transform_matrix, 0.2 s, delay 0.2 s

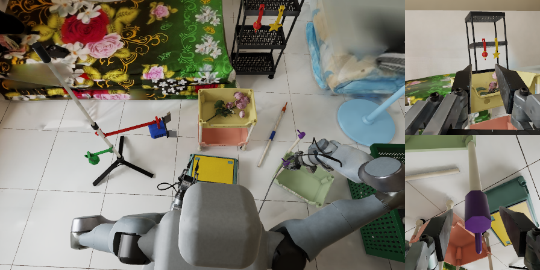R 437 -391 325, 18 30 -94, -87 49 -1, 52. L 375 72 456, 91 -27 33, -25 -96 -8, 25. Camera -48 40 1535, 45 1 -89, 6 -100 2
right matrix: -0.457 -0.872 0.176 0.437 -0.817 0.490 0.303 -0.391 -0.351 -0.005 -0.936 0.325; gripper: 0.052
left matrix: -0.338 -0.254 0.906 0.375 0.008 -0.964 -0.267 0.072 0.941 -0.083 0.328 0.456; gripper: 0.025

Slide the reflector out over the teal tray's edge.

right matrix: -0.458 -0.872 0.176 0.428 -0.817 0.490 0.304 -0.404 -0.351 -0.005 -0.936 0.376
left gripper: 0.026
